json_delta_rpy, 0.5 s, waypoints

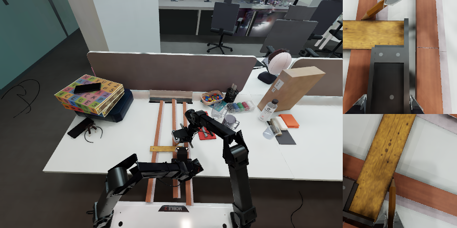R 383 -45 44, -13 47 -87, 93 37 6, 6. L 274 -45 23, 68 2 -73, 2 -100 -1, 38. Camera -59 14 813, 66 0 -76, 2 -100 2

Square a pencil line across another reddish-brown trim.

{"right": {"position": {"x": 0.4, "y": -24.0, "z": 0.0}, "rotation": {"roll": -1.5, "pitch": -0.4, "yaw": 0.1}, "grip": 0.00}, "left": {"position": {"x": 0.2, "y": -0.2, "z": -0.4}, "rotation": {"roll": 0.0, "pitch": -0.1, "yaw": -0.6}, "grip": 0.20}}
